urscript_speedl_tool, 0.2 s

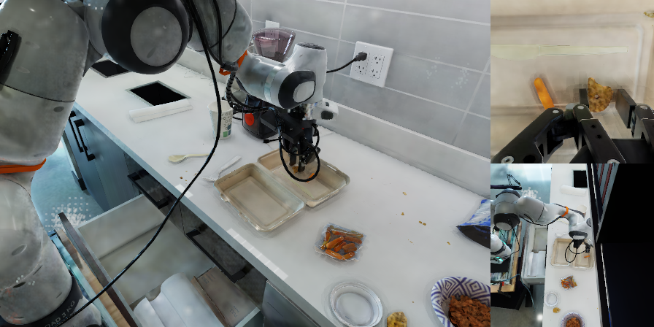R 155 554 766, 1 100 0, -57 0 83, 35. Camera 576, 0 58 81, 100 0 0

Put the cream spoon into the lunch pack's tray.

speedl(in_tool([0.002, 0.003, -0.022, 0.02, 0.02, -0.01]), a=5)
rq_move(156)
